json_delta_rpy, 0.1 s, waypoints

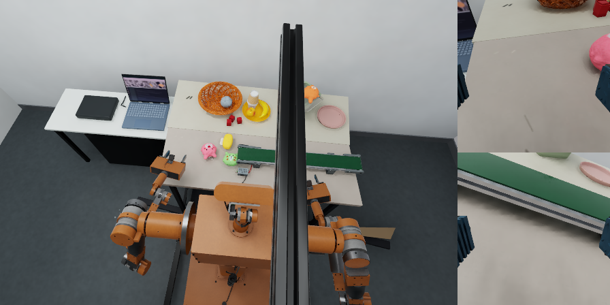R 390 -353 101, 90 6 -43, 19 -95 26, 88. L 469 361 106, 90 -14 -42, -17 -98 -5, 88. Camera -183 29 1353, 49 3 -87, 8 -100 1

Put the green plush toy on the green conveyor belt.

{"right": {"position": {"x": 15.0, "y": 90.8, "z": 15.8}, "rotation": {"roll": 0.5, "pitch": 9.2, "yaw": 7.7}}, "left": {"position": {"x": 12.3, "y": -50.6, "z": 15.6}, "rotation": {"roll": 5.6, "pitch": 6.9, "yaw": -23.3}}}
